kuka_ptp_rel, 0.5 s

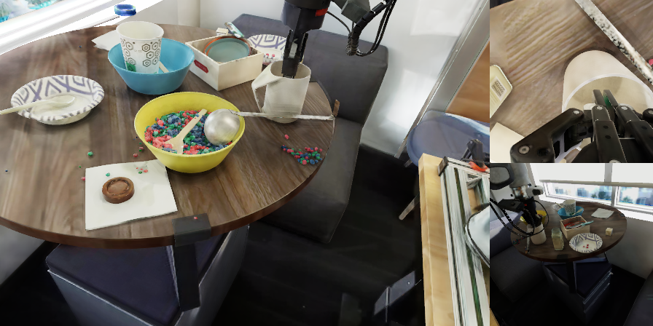R joints -2 -6 -6 -141 0 137 -15, 471 -59 75, 0 0 -100, -13 99 0, 4. Camera 362 524 382, 21 -71 -67, -92 -37 10

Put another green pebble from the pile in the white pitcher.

PTP_REL {A1 0.28, A2 -0.02, A3 -0.20, A4 -0.02, A5 -0.04, A6 -0.04, A7 0.09}
GRIP(0.0)
